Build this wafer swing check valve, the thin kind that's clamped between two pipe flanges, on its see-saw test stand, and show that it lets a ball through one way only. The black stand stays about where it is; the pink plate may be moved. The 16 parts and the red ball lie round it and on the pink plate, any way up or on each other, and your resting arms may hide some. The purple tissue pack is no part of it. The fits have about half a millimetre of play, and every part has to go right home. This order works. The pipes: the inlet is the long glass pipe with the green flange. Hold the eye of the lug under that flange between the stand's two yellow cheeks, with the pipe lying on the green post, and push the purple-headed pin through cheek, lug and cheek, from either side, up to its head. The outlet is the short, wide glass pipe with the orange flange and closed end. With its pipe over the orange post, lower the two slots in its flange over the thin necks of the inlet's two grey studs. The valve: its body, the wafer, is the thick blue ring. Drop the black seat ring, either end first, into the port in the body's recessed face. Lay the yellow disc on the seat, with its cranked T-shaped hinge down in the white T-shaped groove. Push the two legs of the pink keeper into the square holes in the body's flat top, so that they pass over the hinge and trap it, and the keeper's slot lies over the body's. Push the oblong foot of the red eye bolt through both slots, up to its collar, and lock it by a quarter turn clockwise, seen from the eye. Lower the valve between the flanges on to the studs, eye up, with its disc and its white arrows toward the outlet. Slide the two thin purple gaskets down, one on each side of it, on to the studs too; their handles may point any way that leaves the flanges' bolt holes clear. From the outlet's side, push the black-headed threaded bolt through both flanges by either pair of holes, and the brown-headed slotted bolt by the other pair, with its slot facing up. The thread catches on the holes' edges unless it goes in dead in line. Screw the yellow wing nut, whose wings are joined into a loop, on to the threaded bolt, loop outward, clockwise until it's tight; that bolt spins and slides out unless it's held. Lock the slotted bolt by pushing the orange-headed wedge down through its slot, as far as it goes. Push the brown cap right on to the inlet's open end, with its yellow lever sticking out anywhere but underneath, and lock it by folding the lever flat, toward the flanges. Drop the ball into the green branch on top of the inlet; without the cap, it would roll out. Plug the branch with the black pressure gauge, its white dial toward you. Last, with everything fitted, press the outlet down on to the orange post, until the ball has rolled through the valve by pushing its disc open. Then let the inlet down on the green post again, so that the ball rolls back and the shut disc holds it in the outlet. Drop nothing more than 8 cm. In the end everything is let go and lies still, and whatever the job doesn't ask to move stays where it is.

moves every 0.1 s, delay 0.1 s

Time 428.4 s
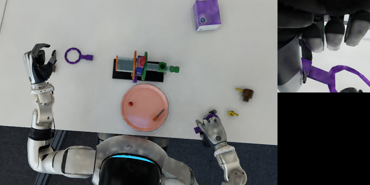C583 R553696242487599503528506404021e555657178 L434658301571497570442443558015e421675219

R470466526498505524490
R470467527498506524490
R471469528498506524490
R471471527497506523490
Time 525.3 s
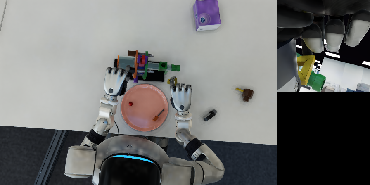C583 R531700284497562579515578439036e558680211 L490693292566551555502425567018e452695217

R485487507505498515490
R489490506504498512490
R489490507505498512490
R487490508505498513490
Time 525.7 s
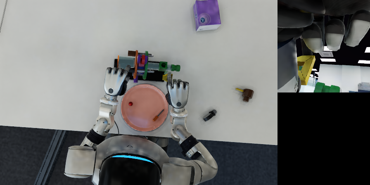C583 R526696288484555582500583444036e554684212 L490693292566551555502425567018e452695217

R491492506504499509490
R492494504503499506490
R491495504503499505490
R490495504503499505490
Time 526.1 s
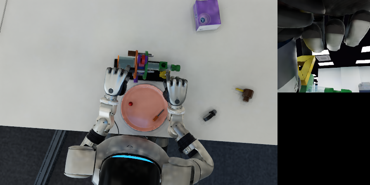C583 R524695289479552583493584446036e552686214 L490693292566551555502425567018e452695217

R490495504503499505490
R490495504503499504490
R492495502502499503490
R494496500502499502490
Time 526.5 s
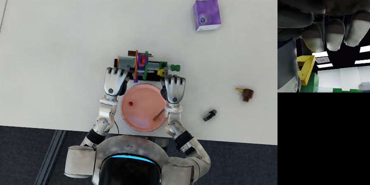C583 R522694291477549584489584447036e550687216 L490693292566551555502425567018e452695217

R496497499
R495497499
R495497499
R495496499
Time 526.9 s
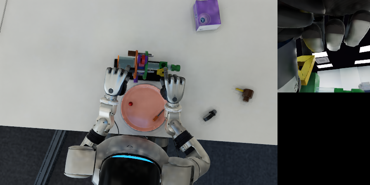C583 R522694291476549584489584447036e550687216 L490693292566551555502425567018e452695217

R496496499
R497497499
R498498499
hold
